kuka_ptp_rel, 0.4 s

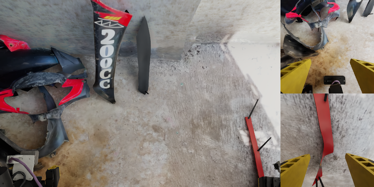R joints -67 126 113 -73 -2 -62, 182 -634 101, 5 -4 -100, -8 -100 4, 83. L joints 13 76 96 -84 7 12, 270 272 310, 46 -1 -89, -1 -100 1, 94. Camera 342 -23 1026, 24 -5 -97, -1 -100 5

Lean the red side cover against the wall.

R: PTP_REL {A1 -0.96, A2 0.31, A3 -0.94, A4 1.31, A5 0.75, A6 -0.45}
R: GRIP(82.8)
